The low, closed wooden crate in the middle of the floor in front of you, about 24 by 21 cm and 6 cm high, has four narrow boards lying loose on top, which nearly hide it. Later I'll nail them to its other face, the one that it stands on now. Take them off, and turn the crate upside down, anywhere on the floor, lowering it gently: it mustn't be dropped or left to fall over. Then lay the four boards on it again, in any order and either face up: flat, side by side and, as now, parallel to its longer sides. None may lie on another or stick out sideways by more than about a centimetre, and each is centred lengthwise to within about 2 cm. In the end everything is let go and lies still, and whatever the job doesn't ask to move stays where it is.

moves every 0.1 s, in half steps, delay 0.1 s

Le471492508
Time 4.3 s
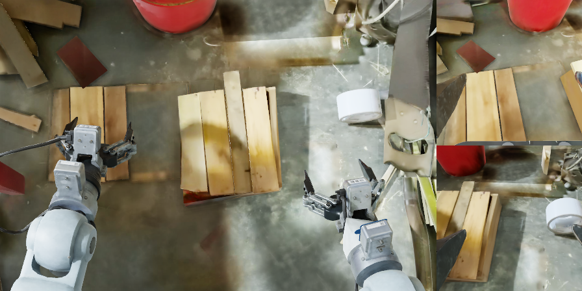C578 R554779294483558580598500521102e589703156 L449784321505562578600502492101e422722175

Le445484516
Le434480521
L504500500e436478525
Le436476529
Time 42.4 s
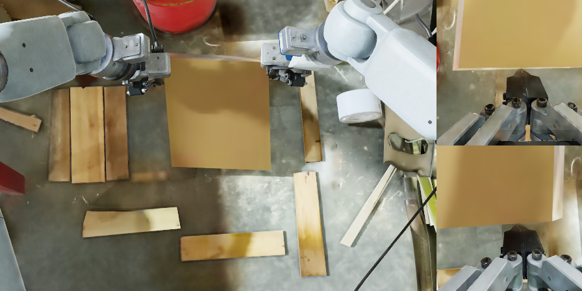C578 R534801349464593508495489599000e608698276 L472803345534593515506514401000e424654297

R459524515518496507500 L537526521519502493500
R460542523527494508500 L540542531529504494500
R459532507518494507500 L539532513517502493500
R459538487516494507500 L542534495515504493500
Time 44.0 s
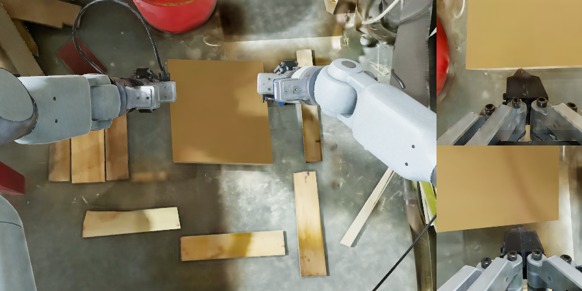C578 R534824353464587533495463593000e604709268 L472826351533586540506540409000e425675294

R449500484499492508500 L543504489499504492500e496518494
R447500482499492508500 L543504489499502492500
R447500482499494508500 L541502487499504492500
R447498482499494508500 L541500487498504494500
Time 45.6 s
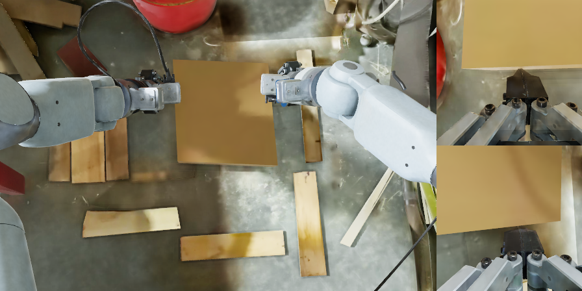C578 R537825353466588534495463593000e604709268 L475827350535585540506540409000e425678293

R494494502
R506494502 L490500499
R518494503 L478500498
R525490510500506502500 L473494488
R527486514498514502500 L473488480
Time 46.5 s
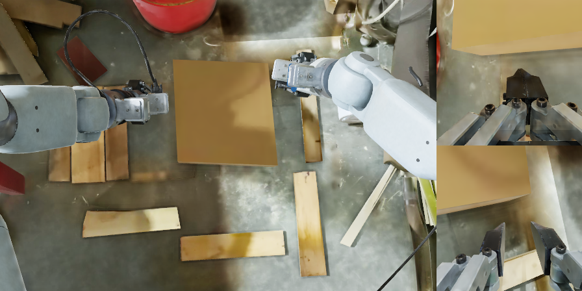C578 R545820357470588536517467593040e606709266 L468823340536586537506538408000e418672292

R514496505492536505517 L494492413490500499500
R512496507492536505508 L501498410490500499500
R511496509491536507500 L505500408490500499500
R513496509491536507500 L503500408490500499500
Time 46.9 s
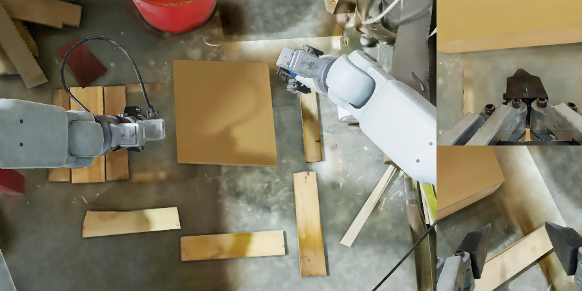C578 R548820357477590538545475586056e605712263 L469822320536588531506530405000e412668290

R515498511492536505500 L503500410490502497500
R513498511494536506500 L503502410490502497500
R515500509494536506500 L503502412490500499500
R519502507492536505500 L505504408488500499500
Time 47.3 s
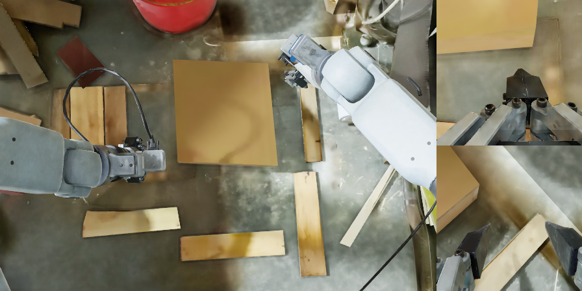C578 R550819358483591538567482572056e603714263 L470822303538589524506524403000e410668289

R517502509491536507500e500482526 L509506406488500499500
R517502509491538507500e513460547 L513508407490500499500e506510500
R529504512492534499500 L523508407488500499540e514516505
R523506510492532501500 L527510408486500499540
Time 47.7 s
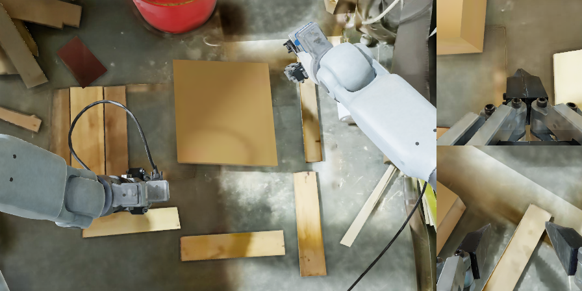C578 R551819359487592537583490554056e602712266 L473823287538590518506517402007e410670288

R516508507492534503500 L532512416488500499540
R516508505492534503500e486490523 L538516417488500499540
R514510505492534503500e483496519 L546514425488500497535
R518512507492534501500 L543514429488500497523
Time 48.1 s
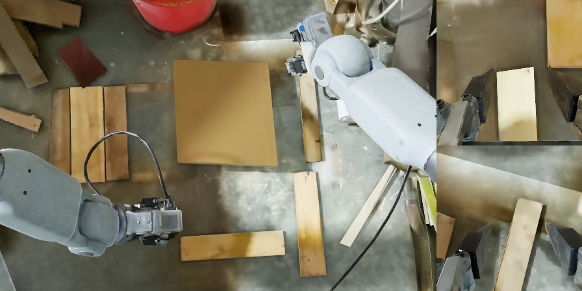C578 R552821360493594533595496532056e599711270 L480826271539591511506509401065e413675289

R512514505492532503500 L536514443490500499510
R508518503494532506500 L532512450492500499500
R510518499494524504500e489494515 L522508468
R506514496496516502500e496484522 L514506475496500500500
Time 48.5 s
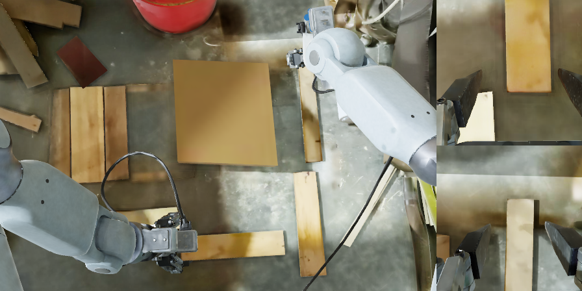C578 R551823360496596529600501510056e595712272 L487828261540591506506503400075e417681288

R512504505500506496500 L507502486
R510502501 L502500496
R504502498
hold
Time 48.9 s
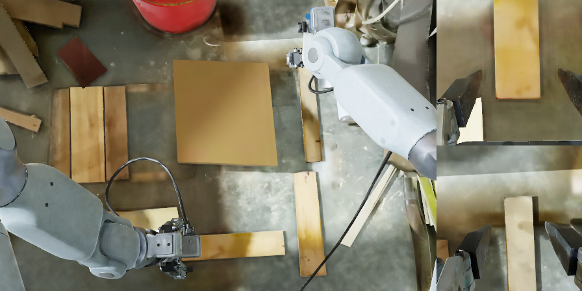C578 R552824361498596529600500508056e594711274 L487828260540591505506503400075e417682288

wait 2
R504514498 L498512500
R506526498498500500500 L496524502
R506532496 L496528502
R504528500e486488521 L496526504
R504520502e492484521 L498520504
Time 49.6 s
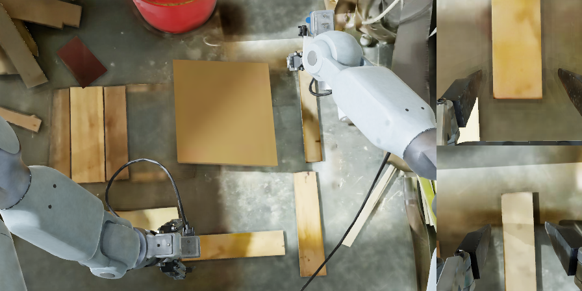C578 R552829360497596528600501507056e592711275 L487833259540592505507502400075e418685287

R506512504 L498514502
R502506502500500500464 L502508502500500500463
R500502500500500500464 L502504502500500500463
R500500500500500500474e503490510 L500500502500500498473
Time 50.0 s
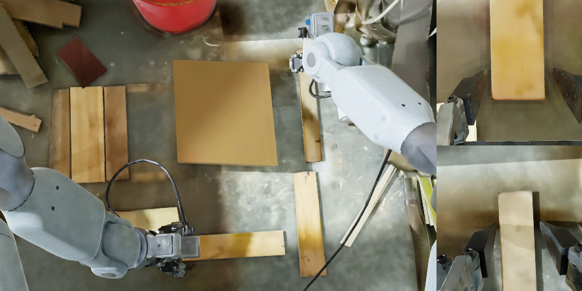C578 R553831360497596528600500508032e591710277 L487835260540592504507502400050e419686287

R500500500500500500489e503490510 L500500502500500500489
R500498500500498500489 L498502502500500500489
R500498500500498500489 L498502502500500500489
hold
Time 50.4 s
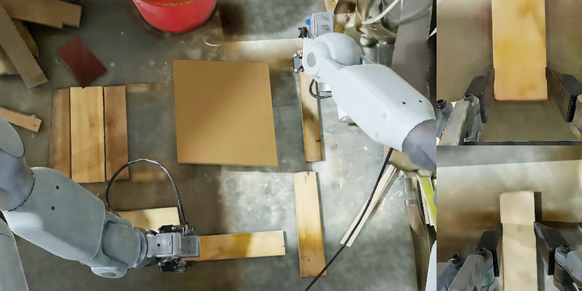C578 R553831361497596528600500508032e592709278 L487835260540591504507502400050e419686287

hold
hold
hold
hold
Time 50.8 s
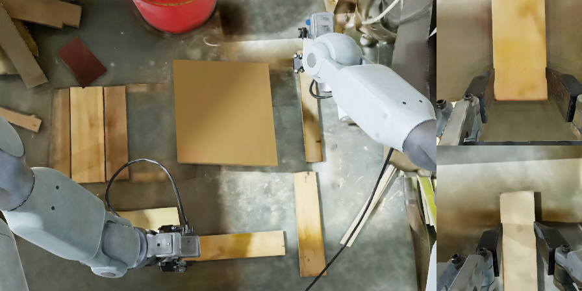C578 R553831360497596528600500509032e592708278 L487835260540591504507502400050e418685287

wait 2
L500476504
L500452504500498500490
L504418520500494500490
L510398529500492500490
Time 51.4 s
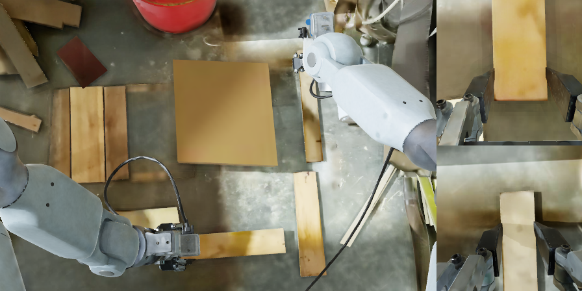C578 R553831360497596528600500509032e592708279 L486827261539592505508501400050e416680288

Re501486514 L515416539500480498490
Re501482516 L515444537500470498490
R504500502 L510468531498466500490
L514474531498464500490
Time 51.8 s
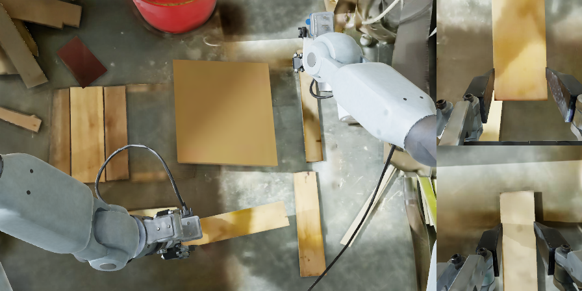C578 R553830361497596529600500509032e592706280 L488814268537592512527501404050e410673287

R498502498 L514482533500462500490
R498502498 L514486529498464500490
Re499484516 L514490533498464500490e498514494
Re499482516 L515492541500462500490e502516496
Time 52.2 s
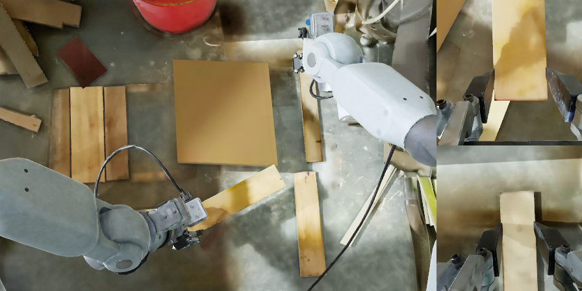C578 R552831360497596528600501508032e592706280 L490812276530593522556501417050e407675285

L519494544498464500490
L519496548498464500490
L516494553500462500490
L516496549500462500490
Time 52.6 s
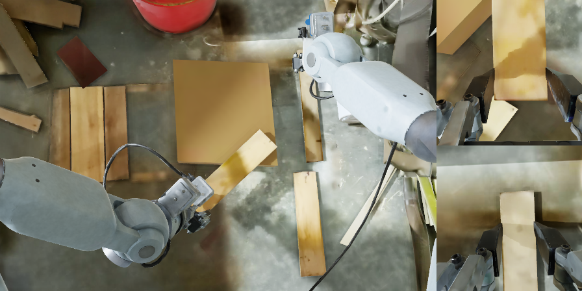C578 R553831360497596528600500509032e593704282 L493811285522594527576501435050e408679284

R498478500 L516496549500464500490
R494456500e527466514 L516496551500462500490
R466430499498500502490e529458518 L517496563500462500490
R442416496 L521496574500462500490
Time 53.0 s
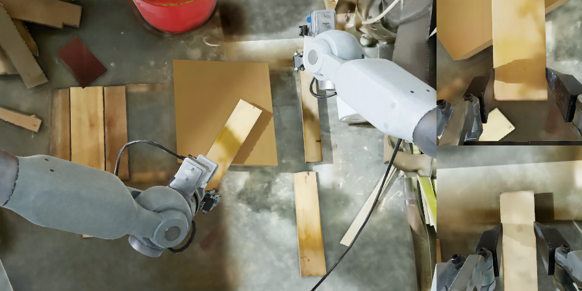C578 R552824360498596527600500507032e594701283 L496811293515594531589501455050e411683284

R405424489496496502490 L518496578500462500490
R387438486494496502490 L517496569500462502490
R375448485496496504490 L514498555500462502490
R377452485496496504490e449482536 L515500545500462500490
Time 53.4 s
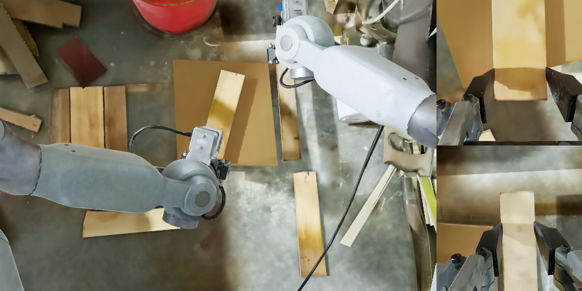C578 R532810357497597524600501509032e591697287 L500810307505594533598502481050e417688285

R391476484494496502490e439484536 L506504529500464500490
R404492491496494500490 L503502518500468502490
R446518492 L502502506500478502490
R480534497 L504500504500484500490
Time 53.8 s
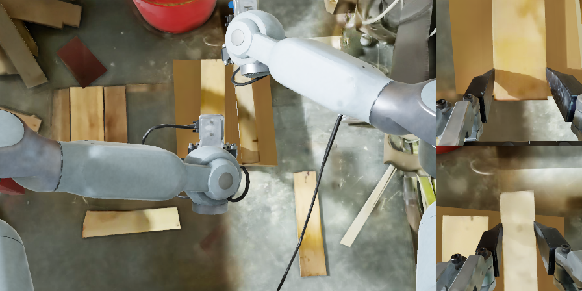C578 R511807355495598521599503512032e581696292 L501811311497594533600503503050e422692285

R504528496 L500502500500492500490
R504512494e492494505
Re495490508
hold
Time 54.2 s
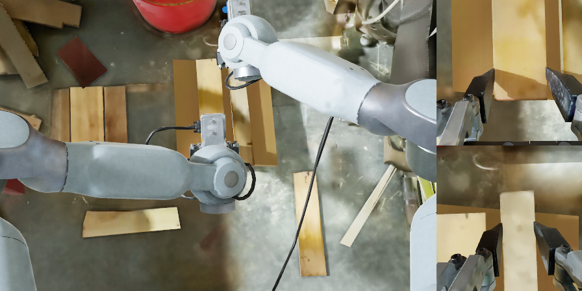C578 R512811355496598521599502511032e578697292 L501811311495595532600503507050e423694285

hold
hold
hold
hold
hold
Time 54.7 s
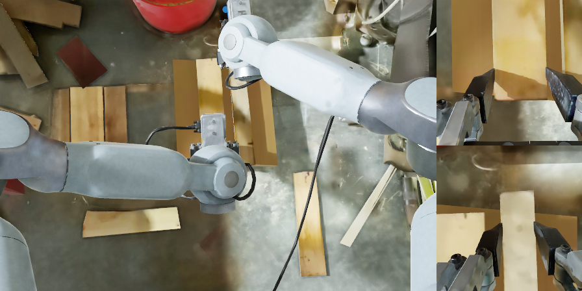C578 R512811354496598521599502511032e577697293 L501811311495594533600503507050e423694285

hold
R496510500 L502508498
R494518498498502500490 L504518496
R496522496 L504522496
R500522496 L502522498
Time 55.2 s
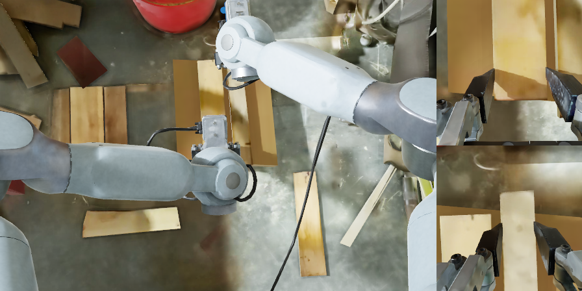C578 R511813354495598520599502510032e575697293 L502814311495594533600503506050e424695284

R502518498 L500516500
R502514498e487492507 L500512500
R502508500500502498514e491486509 L500506500498498500514
R506500504502500496508 L500502500498500500508
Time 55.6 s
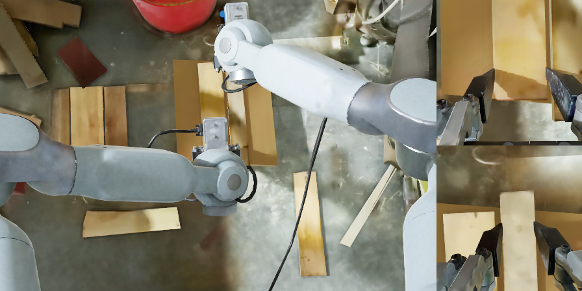C578 R510816354496598520600502510034e574697293 L502816311495595532600503507051e425696284

R504498502500500498505 L502498500500500500506
hold
hold
hold
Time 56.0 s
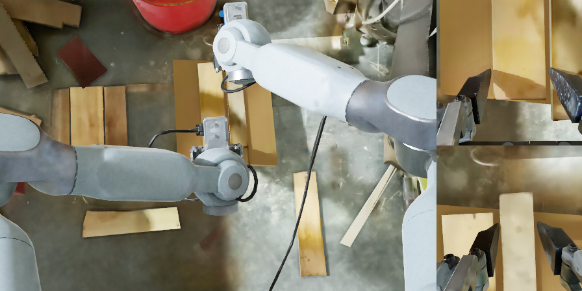C578 R511816354497598520600502510040e574696294 L502816311495595532600503507057e425696284

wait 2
R500484500 L500478500
R500468500 L498454500
R504444496 L494456498498510500513
R509430487 L491470489498522500513
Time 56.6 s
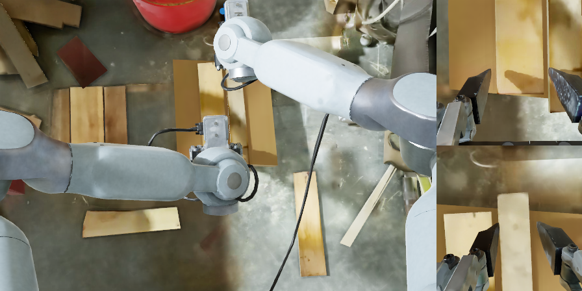C578 R512810353497598519600501509040e578694294 L502810310496595532600503504061e422693285

R529440462 L479490480498530502510
R545456439504498502500 L476500476498536504500
R558482422 L468508472496536504500
R556496416e585480468 L464510469496536504500
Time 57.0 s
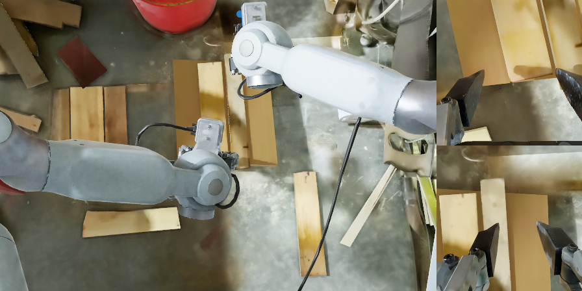C578 R522801345497598522600501509040e594689291 L497809305502595530598504480070e416687285

R555508410e575486463 L459518463498534504500
R557508410500498500500 L457522459498534504500
R549512405502500500537 L457524457496536504500
R544516399500500500537 L460520465496536504500
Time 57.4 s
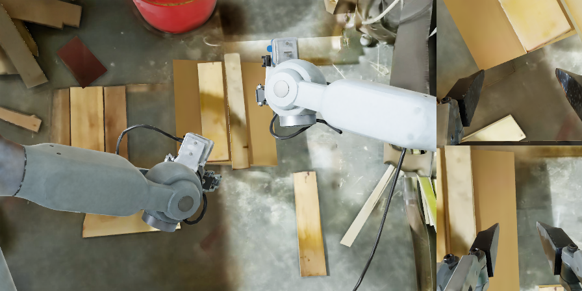C578 R534802329497597523600501508049e608687283 L489813297508596527589506455070e411682284

R534520394498498502527 L462518469496536504500
R532520396500498502509 L464518469496534504500
R524522393 L462518469496534504500
R518524389 L464520469496536504500
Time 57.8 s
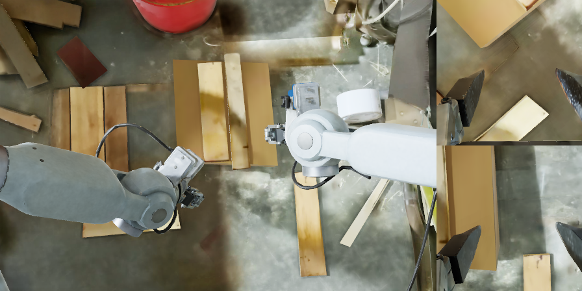C578 R541806307497597524600501509076e618688273 L481817290513597521571505430070e408677285

R516524391498500500500 L462520471498534506500
R520526391e526520452 L460520473498534506500
R518526389500500500500e524522450 L455524463496536504500
R518526389 L447530458496536504500
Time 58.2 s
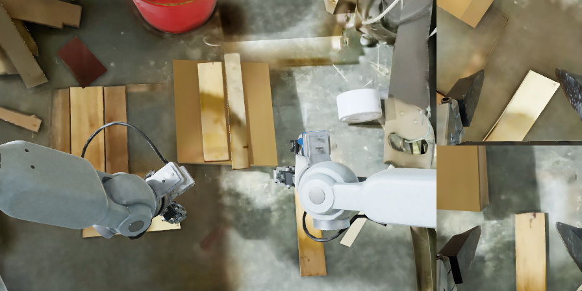C578 R545810290497597526600500508076e623690266 L475820284515598516553505416070e408674286

R516524389 L445532458498534506500
R522524389 L451528464498534506500
R522528393 L466522471496536504500
R520532393498500500500 L471518482498536504500
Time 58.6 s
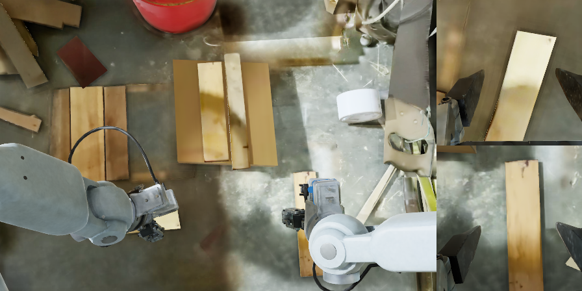C578 R549816268497597526600501508076e626694258 L465826276516598508526504404070e410672288

R517536413 L479514492498532504500
R516540425498500498500 L484510495498528504500
R509536459e494524477 L492506503500520502500
R504532472e493522481 L496504504500514502500
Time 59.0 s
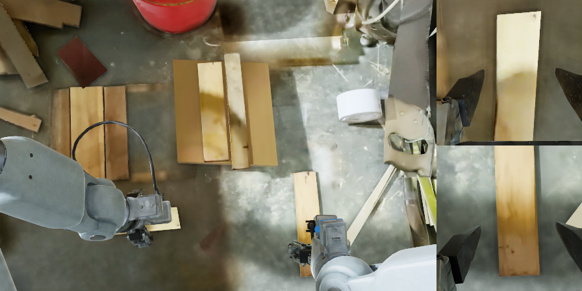C578 R552823256498597526600500508076e626697254 L463828275516599504509503400070e414671290

R503518492 L496502504500508502500
R500506498 L498500504
L496500504
hold
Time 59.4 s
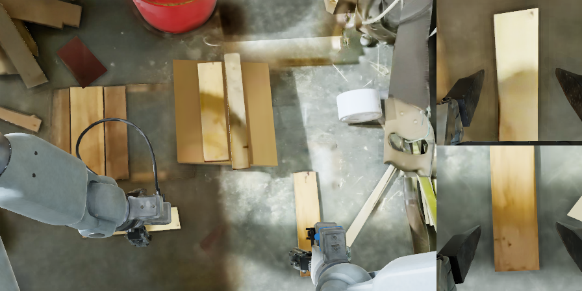C578 R552825256498597526600500508076e625700252 L462828276515599504506503400070e416671291

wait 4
R498512502 L500510500
R498526502502500502500 L500522500
R500530502 L500528496
R506530500 L500526496
R502522500 L502518498
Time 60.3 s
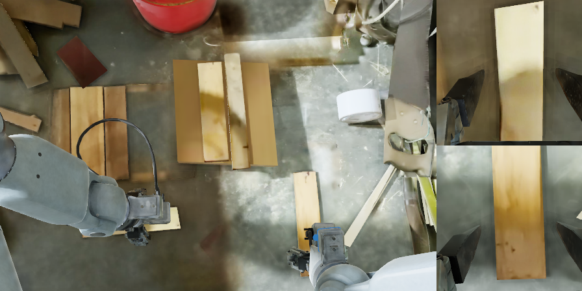C578 R551830256497596526600501508076e623701252 L462833276515599504506503400070e417673291

R504514500 L502512498
R502506498500500500463 L504506498500500498463
R502502498500500500463 L504502498500500498463
R502502498500500498473 L502502496498498500473
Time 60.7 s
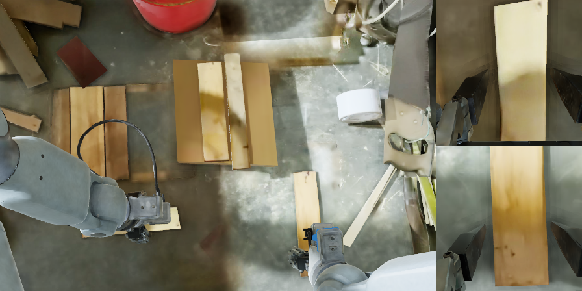C578 R551831256497596527600501508051e623702252 L462834276515599504506503400047e417675291

R502502500500500498489 L502502498498498500487
R502500500500500500489 L502500498500500500487
R502500500500500500489 L502500498500500500487
hold
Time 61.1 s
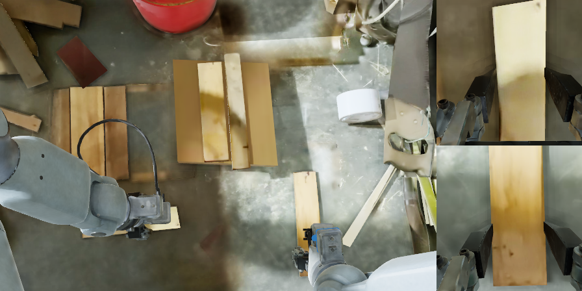C578 R551831256497596527600501508051e623703252 L462834276515599504506503400047e417675291

hold
hold
L502476498
L502454500500496500490
L504420520500494500490
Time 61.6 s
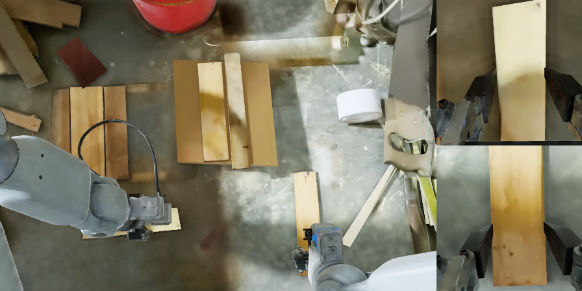C578 R551831256497596527600501508051e623703252 L463830275515599503507502400047e416671291

L507400535500492500490
L515416547502482500490
L515444545500470500490
L515468543500466500490
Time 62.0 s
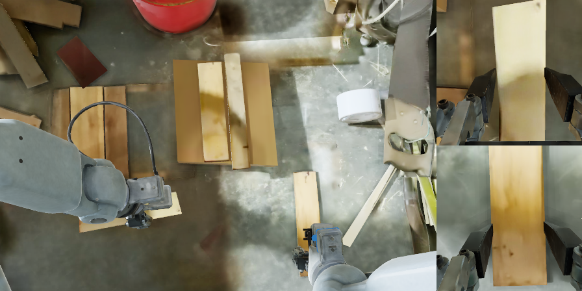C578 R552831256497596527600501508051e623703252 L465814283513599504524501403047e411660291

L514478549500464500490
L516486553500462500490
L513492561502462502490
L515498563500464502490e512506507
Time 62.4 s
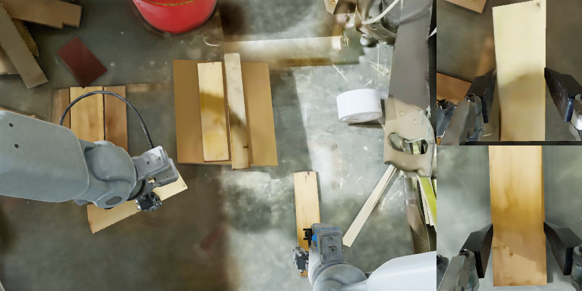C578 R552831256497596527600501508051e623702252 L468811290511599507546501411047e409660290

L517500567500464502490e517506509
R500478500 L517500573502464502490
R498454502 L517500571502462502490
R485424519 L517500569500462502490
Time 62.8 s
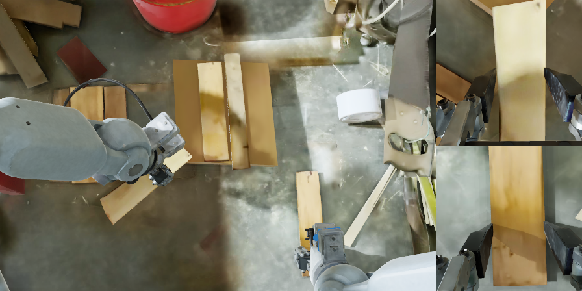C578 R553827256499596527600499508051e624700253 L472811302507599508569501427047e412662291

R473404534 L519500570500464502490e527508514
R459412571498500504490 L517500573502464502490e533506516
R447430598496500506490 L515500573502464502490
R442454626 L513500573500462502490
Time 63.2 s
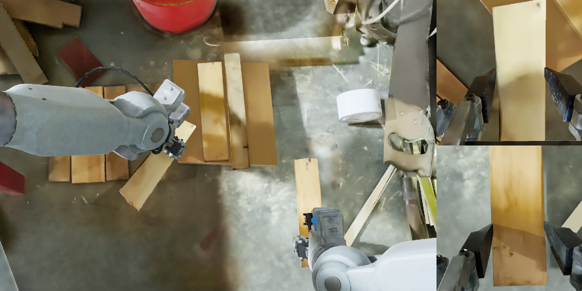C578 R548812267498597523600500508051e626695257 L477811315504600508585501448047e417665293

R442474628500500504490 L515500571500462502490
R446484628e461514545 L520500586502462502490
R448484632500500500490e459516543 L523500598500462502490
R448484629 L519500592500462502490e553522514
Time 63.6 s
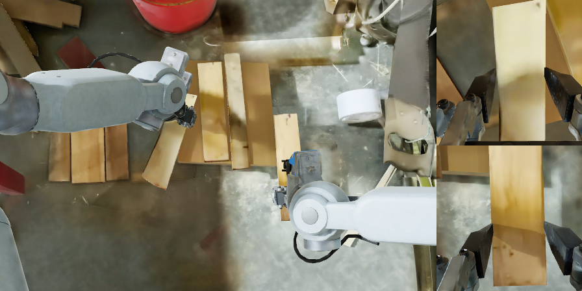C578 R537808290497598520600501508051e619695267 L482812329501600507596501473047e424670295

R446484630500500502490 L512502579502462504490
R455490619 L502504550502466504490
R460494611 L502504530502468502490
R472506576498500502490 L497504514500476502490e493534487
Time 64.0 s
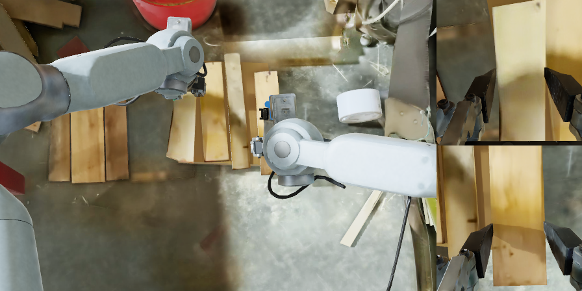C578 R528807312497598519600501509051e610697276 L485812340497600507600503499047e430674296

R480514551 L500502506500484502490e485536485
R492512523 L500502502500490498490
R493504508 L498500504
R494498502 L496498504
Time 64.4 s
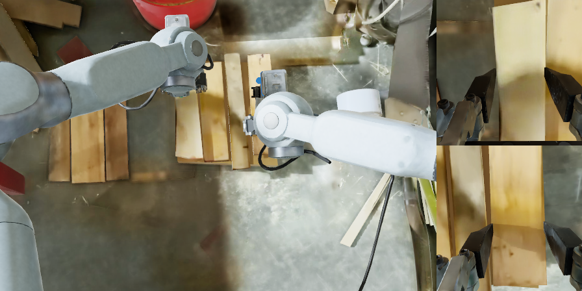C578 R526809319497598518600502508051e605697279 L486813340496600506600503506047e429678294

R494498500 L498498502
R494498500
R492498499 L496500502
R494498500 L496500504
R496498500
